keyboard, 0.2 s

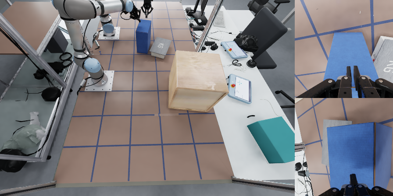R -63 690 1243, 54 84 -9, -82 55 15, 0. L 3 731 1396, -7 93 -37, 98 0 -18, 9. Camera 993, 2 87 49, 100 -2 0

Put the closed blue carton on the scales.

R> d4 f5 s41 i5 q1 j7 L> x1
